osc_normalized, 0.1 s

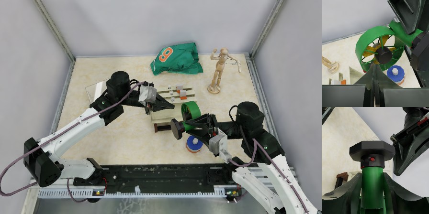R 106 -102 329, 0 99 -14, 60 11 79, 32. L 191 -45 336, -13 -99 -6, -97 14 -22, 0. Camera -165 -23 952, 50 2 -87, 0 -100 -3

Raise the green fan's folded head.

[0.001, 0.000, -0.002, -0.002, 0.003, -0.007, 1.00, 0.002, 0.001, -0.002, 0.000, 0.000, 0.000, 1.00]
